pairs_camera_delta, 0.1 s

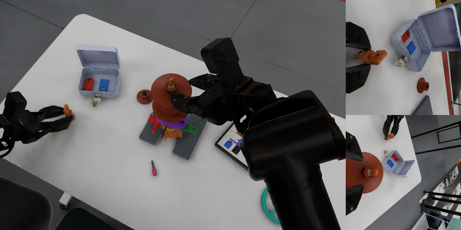R 23 -58 746, -51 -23 83, 76 -57 31, 44. L -329 1 1044, 60 -23 76, 68 65 -34, 24. Camera 954, 0 -46 -89

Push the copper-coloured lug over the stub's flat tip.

R: position x=-8 y=+19 z=+1 rotation rx=-0.5 ry=+1.8 rz=+2.9 grip=+1 | L: position x=+2 y=-7 z=-14 rotation rx=-0.1 ry=+0.2 rz=+0.4 grip=-13
